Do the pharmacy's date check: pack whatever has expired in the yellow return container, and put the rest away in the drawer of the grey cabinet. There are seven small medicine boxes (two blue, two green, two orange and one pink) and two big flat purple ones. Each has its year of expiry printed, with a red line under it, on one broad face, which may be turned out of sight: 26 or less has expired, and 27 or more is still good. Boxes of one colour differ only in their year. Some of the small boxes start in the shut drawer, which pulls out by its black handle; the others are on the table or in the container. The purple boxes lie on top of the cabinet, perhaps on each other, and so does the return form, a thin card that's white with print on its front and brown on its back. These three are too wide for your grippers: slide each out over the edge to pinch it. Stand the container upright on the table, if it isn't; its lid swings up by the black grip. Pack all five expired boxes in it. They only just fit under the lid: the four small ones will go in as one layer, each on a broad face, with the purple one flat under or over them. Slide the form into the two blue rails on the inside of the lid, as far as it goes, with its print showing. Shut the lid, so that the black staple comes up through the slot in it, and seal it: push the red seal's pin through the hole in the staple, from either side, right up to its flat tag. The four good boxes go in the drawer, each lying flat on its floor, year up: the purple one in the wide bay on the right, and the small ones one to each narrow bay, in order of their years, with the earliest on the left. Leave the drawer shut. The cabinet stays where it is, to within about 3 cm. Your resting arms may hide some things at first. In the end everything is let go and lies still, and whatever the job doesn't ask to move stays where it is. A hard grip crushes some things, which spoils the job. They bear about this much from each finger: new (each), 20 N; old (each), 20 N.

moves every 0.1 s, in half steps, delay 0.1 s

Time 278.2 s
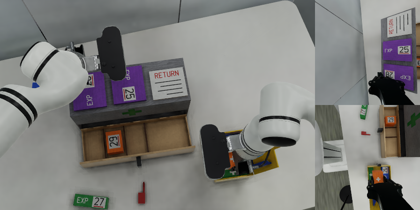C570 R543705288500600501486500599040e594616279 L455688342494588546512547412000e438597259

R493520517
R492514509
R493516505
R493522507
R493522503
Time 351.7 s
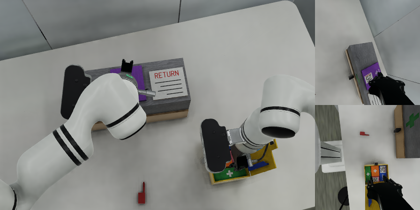C570 R542706290498600500484500599046e595614280 L480686335494584554514447584000e444616256

L499506530502482490500e523492508
L504504515501490494500
L504504511501492496500
L500506514501490494500
L504504515501492494500
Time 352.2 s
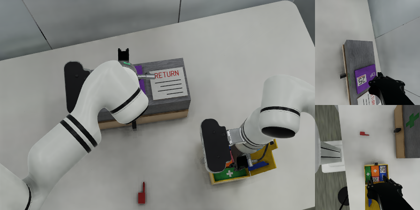C570 R542706290498600500484500599046e595614280 L479687342492583556499444583000e449615258

L502504511501492496500
L503502509501492496500
L503502509501494496500
L503504509501494496500
L503504509501494496500
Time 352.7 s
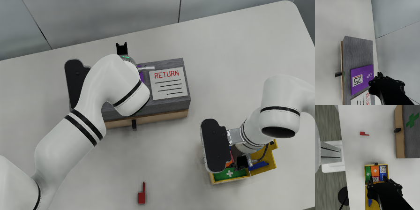C570 R542706290498600500484500599046e595614280 L478687346491582557490443581000e452615258

L503502505
hold
L502502498
L503504496
L503504496
L503502496
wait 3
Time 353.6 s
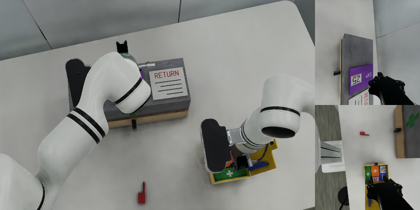C570 R542706290498600500484500599046e595614280 L479687347491582557489443581000e453615258

hold
L500508500
L500514502
L498518502
L498518502
L498520500
L498520500
